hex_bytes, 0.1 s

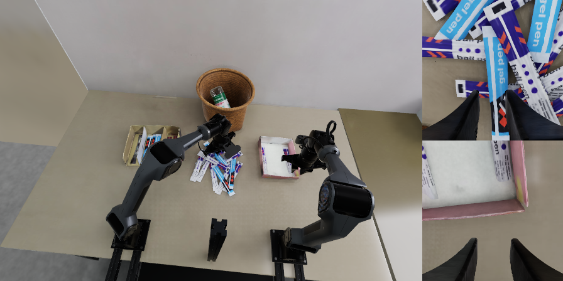R 371 798 396, 0 100 -1, 98 0 -21, 28. L 63 856 515, 6 100 6, -79 8 -61, 22. Camera 926, 2 83 56, 100 -3 0

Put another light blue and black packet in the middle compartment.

800800800800800800B9D7F68058837CC8047FDC44
